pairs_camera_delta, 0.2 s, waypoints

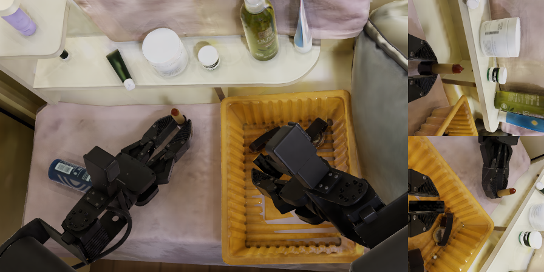R 101 49 823, -40 -16 90, 68 -71 17, 23. L -40 -19 900, 58 -69 44, 81 46 -36, 22. Camera 866, -20 -29 -93

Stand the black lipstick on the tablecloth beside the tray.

R: position x=+7 y=+7 z=+13 rotation rx=-0.4 ry=+0.2 rz=+0.0 grip=-17 | L: position x=+3 y=+0 z=+7 rotation rx=+0.4 ry=-1.6 rz=-0.2 grip=-16
